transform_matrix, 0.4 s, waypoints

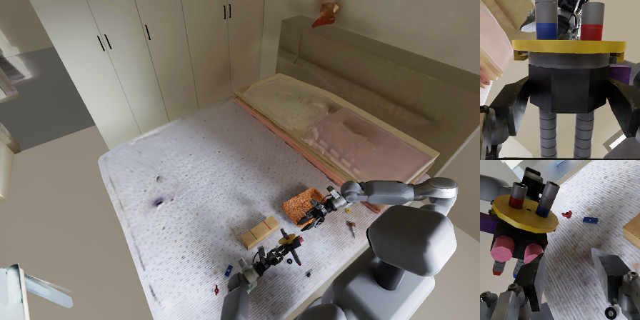R 366 -87 362, 16 85 -51, 85 -38 -37, 47. L 334 24 346, -7 -94 32, -54 31 78, 64. Camera 41 520 1495, 56 -40 -73, -58 -81 0
right matrix: 0.506 0.846 0.164 0.366 0.368 -0.385 0.847 -0.087 0.780 -0.368 -0.506 0.362; gripper: 0.047
left matrix: 0.837 -0.542 -0.072 0.334 0.116 0.306 -0.945 0.024 0.534 0.783 0.320 0.346; gripper: 0.064

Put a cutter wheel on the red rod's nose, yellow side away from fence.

right matrix: 0.475 0.871 0.126 0.404 0.534 -0.400 0.745 -0.130 0.699 -0.287 -0.655 0.334; gripper: 0.048
left matrix: 0.733 -0.675 -0.086 0.346 0.082 0.213 -0.974 0.002 0.676 0.706 0.211 0.336; gripper: 0.045
